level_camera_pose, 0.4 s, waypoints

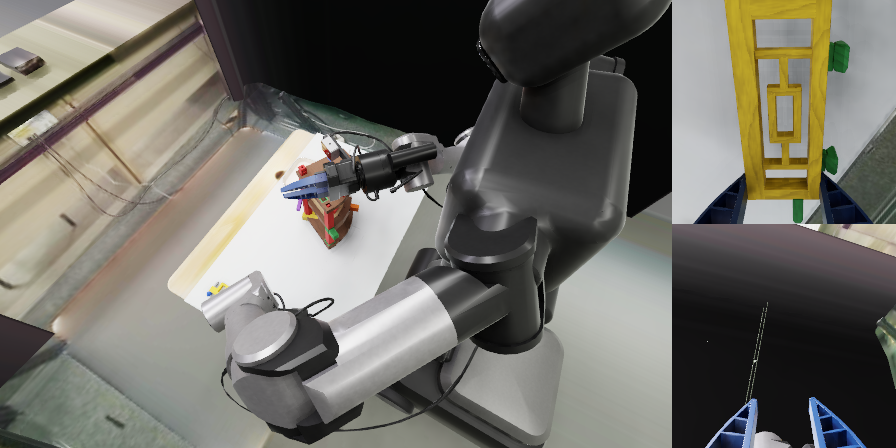R -105 546 404, -97 6 -22, 0 97 26, 30. L -174 854 187, 4 100 2, 5 2 -100, 40. Camera 910, 0 86 51, 100 0 0
R474636351403506478500597526030 L457714297504600502505502400040

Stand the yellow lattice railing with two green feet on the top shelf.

R474637351403507477500596527030 L451681312503599511459512409000
